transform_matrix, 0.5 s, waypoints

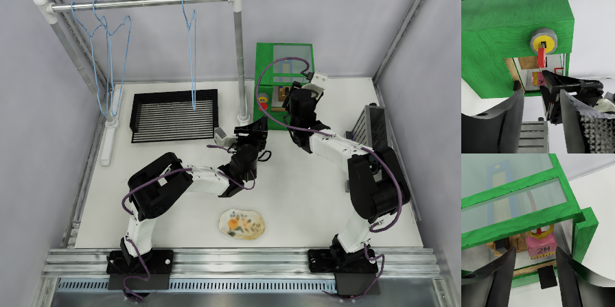R 493 -206 193, 94 -22 -25, -27 -94 -23, 45. L 390 -75 191, 100 -8 -2, 1 -10 99, 43. Camera -174 -13 980, 50 4 -87, 0 -100 -4
right matrix: 0.182 -0.273 0.945 0.493 -0.280 -0.935 -0.216 -0.206 0.942 -0.225 -0.247 0.193; gripper: 0.045
left matrix: 0.079 0.013 0.997 0.390 0.992 -0.102 -0.077 -0.075 0.101 0.995 -0.021 0.191; gripper: 0.043

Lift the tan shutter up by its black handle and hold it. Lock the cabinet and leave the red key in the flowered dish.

right matrix: 0.196 -0.242 0.950 0.445 -0.254 -0.949 -0.189 -0.197 0.947 -0.204 -0.247 0.197; gripper: 0.044
left matrix: 0.079 0.013 0.997 0.390 0.992 -0.100 -0.077 -0.075 0.099 0.995 -0.021 0.191; gripper: 0.044
